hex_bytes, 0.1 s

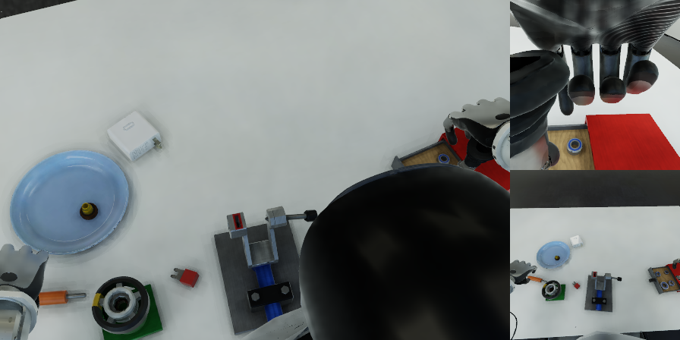R 288 623 392, -9 100 -2, 12 -1 -99, 31, tips -6 -69 136, -7 -113 134, 5 -76 88, 19 -80 85, 30 -85 75. L -288 664 209, -19 98 -2, -8 0 100, 24, tips -2 78 134, -4 115 134, 7 79 84, 22 81 85, 36 82 77. Camera 714, 0 86 50, 100 0 0

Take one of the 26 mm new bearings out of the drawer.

88D8858B97F29197F8954800800800800800800800800800800800800800800800800800800800800800AB8800800800800800800800800800800800800800800800
